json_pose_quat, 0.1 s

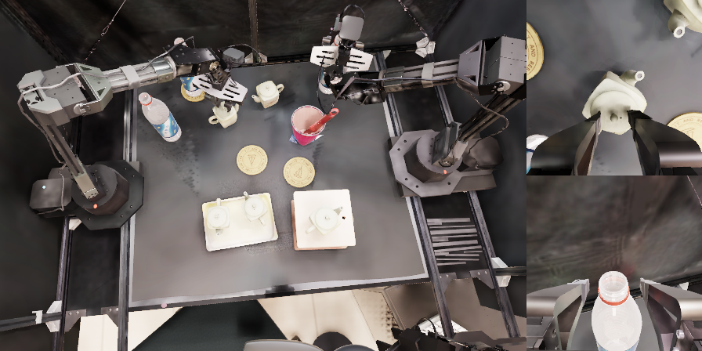R 320 -232 210, 90 -25 -36, -27 -96 0, 52. L 221 112 90, 0 0 -100, -51 -86 0, 25. Camera -273 28 933, 30 -2 -95, -10 -100 -1
{"right": {"position": [0.320, -0.232, 0.210], "rotation": [0.075, 0.816, -0.111, 0.562], "gripper": 0.052}, "left": {"position": [0.221, 0.112, 0.090], "rotation": [0.001, -0.965, 0.263, -0.001], "gripper": 0.025}}

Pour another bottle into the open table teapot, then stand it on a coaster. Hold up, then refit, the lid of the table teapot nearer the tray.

{"right": {"position": [0.319, -0.231, 0.210], "rotation": [0.073, 0.817, -0.110, 0.561], "gripper": 0.048}, "left": {"position": [0.221, 0.112, 0.088], "rotation": [0.002, -0.965, 0.261, 0.000], "gripper": 0.021}}
